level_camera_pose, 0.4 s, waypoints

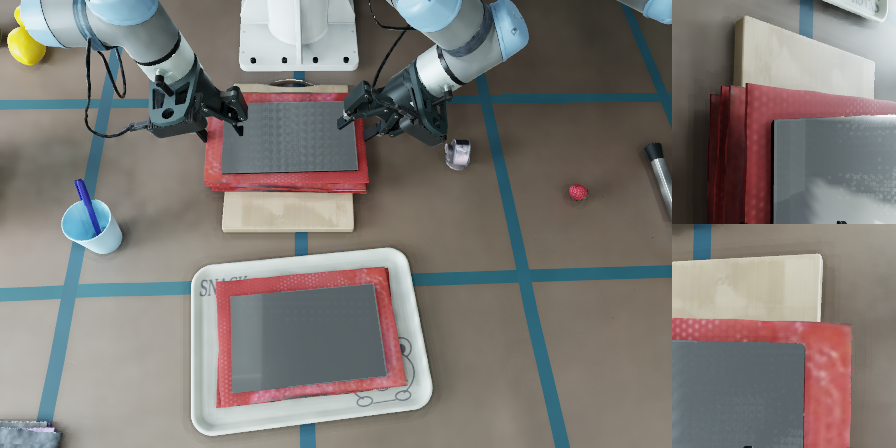R -172 720 504, 26 97 1, -96 26 -5, 66. L 66 711 514, -64 77 -3, -77 -64 -4, 61. Camera 799, 4 91 41, 100 -5 0
R457680376526597501404526495066 L516678378436577497423436496061

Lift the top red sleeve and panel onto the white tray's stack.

R459680367526597501404526495065 L517677370435576497424435497060
